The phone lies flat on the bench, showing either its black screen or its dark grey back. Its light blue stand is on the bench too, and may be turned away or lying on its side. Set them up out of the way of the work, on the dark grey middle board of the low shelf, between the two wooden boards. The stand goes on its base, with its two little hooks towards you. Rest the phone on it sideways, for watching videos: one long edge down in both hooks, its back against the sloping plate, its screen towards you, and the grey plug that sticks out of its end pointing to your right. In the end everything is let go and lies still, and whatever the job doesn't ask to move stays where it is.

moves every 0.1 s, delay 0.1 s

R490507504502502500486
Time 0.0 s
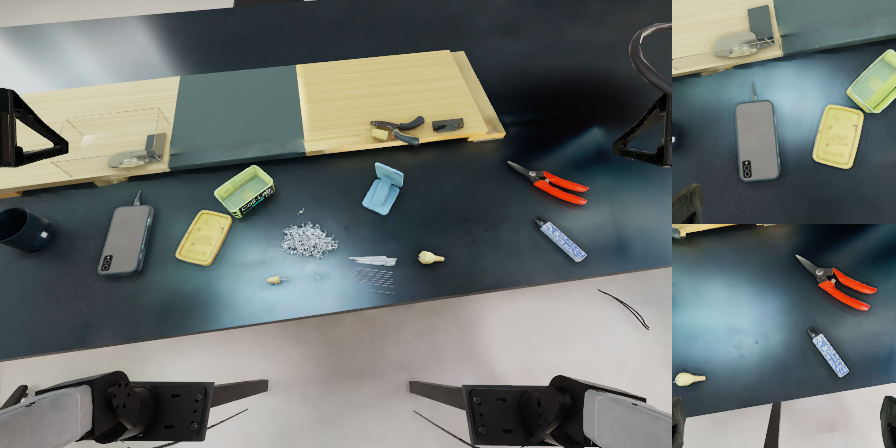C564 R590560302501588547600500497098 L414559305501588547600500497098

R480514507503504499486
R470520511505506499492
R468518515508509499500
R475513517510512498500
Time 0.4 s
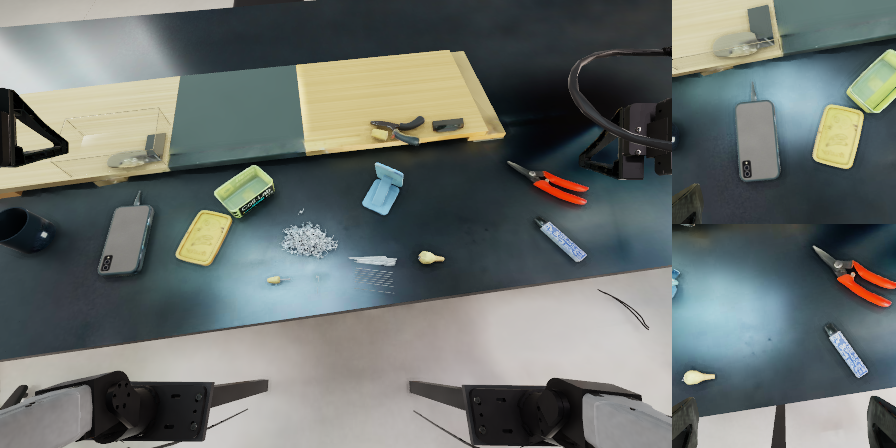C564 R582567303501589545600500498085 L414559305501588547600500497098

R476513519511514498500
R476513520512515498500
R475514520512515499500
R475513520513515499500
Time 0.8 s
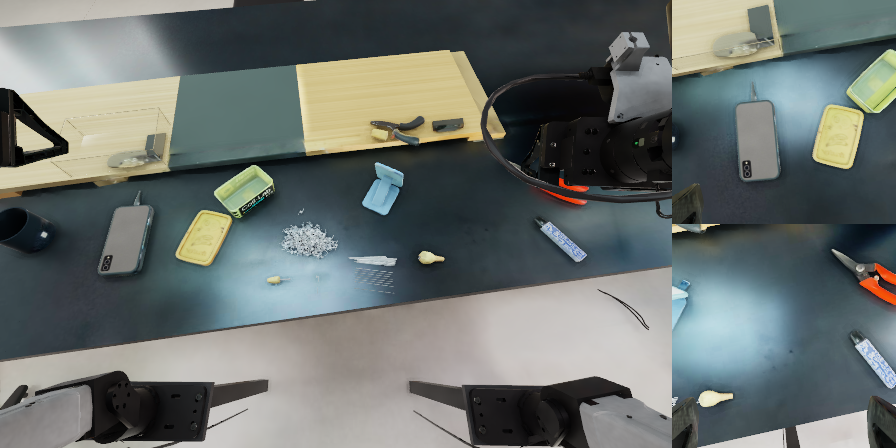C564 R571575307506587549600498492085 L414559305501588547600500497098

R475513522513515499500
R475515522512515499500
R474518522511515499500
R473519521511515499500
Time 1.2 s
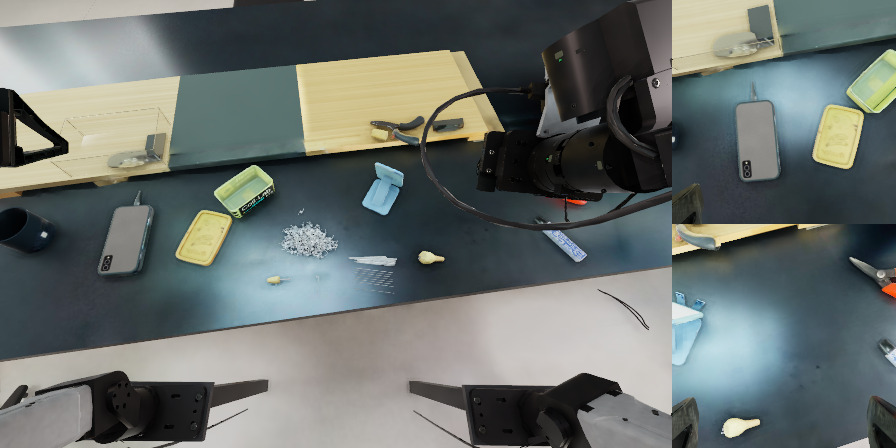C564 R560582311512583554599496484085 L414559305501588547600500497098

R473518520512514499500
R473518520512514500500
R473518520512514499500
R473517520511514499500
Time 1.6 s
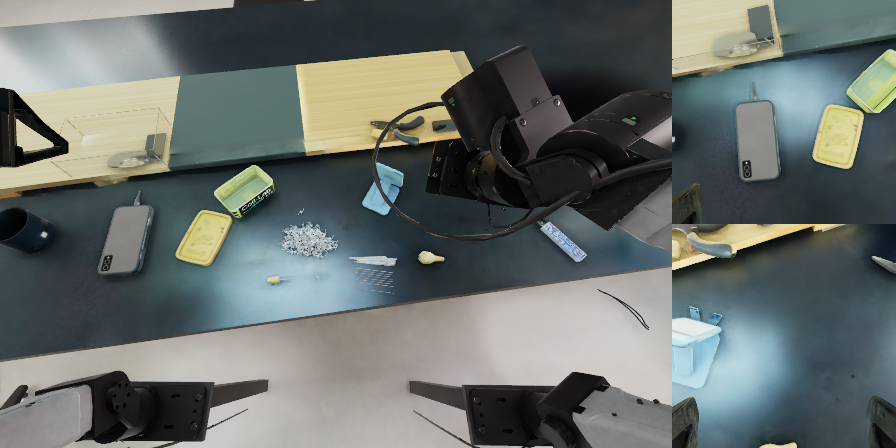C564 R550590315518580558597496476085 L414559305501588547600500497098

R472518519511514499500
R472515519512513500500
R471510520513513500500
R471507521514512501500
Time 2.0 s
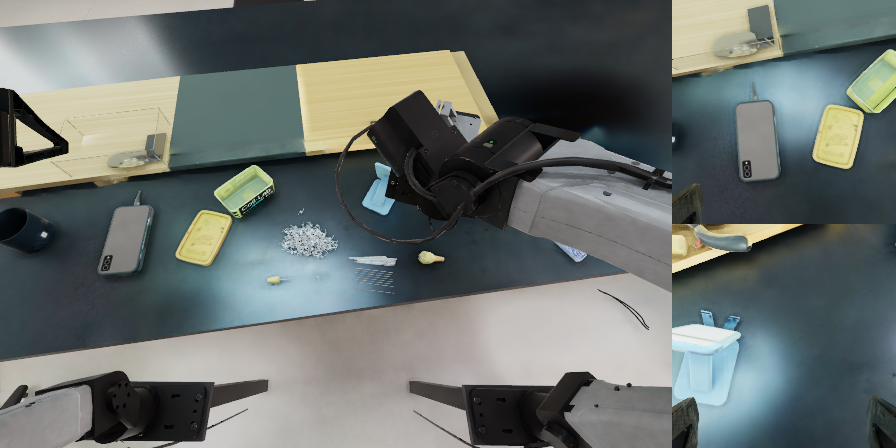C564 R540600319526577559594494467085 L414559305501588547600500497098

R473506519513512500500
R478506516512511500500
R482504514510509500500
R490500510509507499500
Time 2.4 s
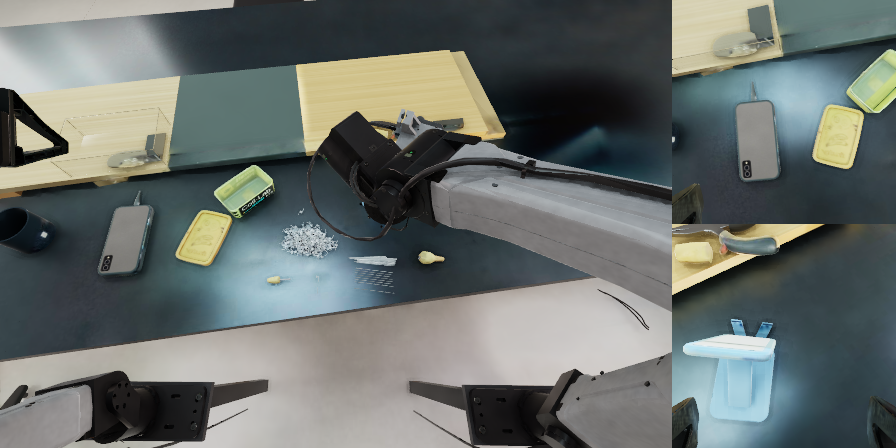C564 R530605323530572562591497460085 L414559305501588547600500497098

R492498509508506499500
R492497508507506499500
R491498508506505499500
R493500506505504498500
